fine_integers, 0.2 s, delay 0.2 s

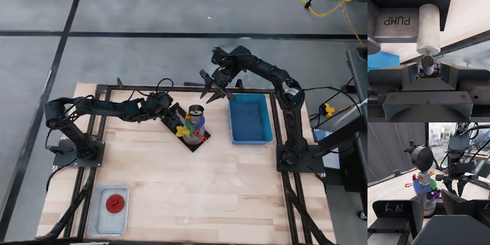R 186 -58 225, -67 66 -35, 70 71 0, 29. L 201 84 115, 53 -54 -65, 72 70 -1, 33. Camera -297 23 1031, 42 1 -91, 3 -100 1
18569,-5771,22504,-7386,-18152,-5193,2866,20130,8383,11489,8989,21389,-4183,3326

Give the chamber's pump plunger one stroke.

18550,-5765,22509,-7368,-18157,-5193,2819,20375,8090,11291,9019,21349,-4179,3375
